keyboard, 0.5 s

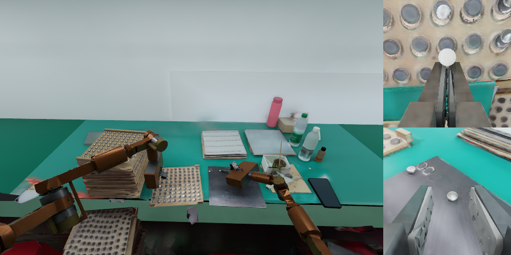R 179 705 690, -63 42 65, 71 -1 70, 21. L -162 697 584, 1 100 0, -5 0 -100, 0. Base. Camera 742, 0 54 84, 100 0 0

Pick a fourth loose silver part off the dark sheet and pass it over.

R> a4 f6 w5 x1 L> f6
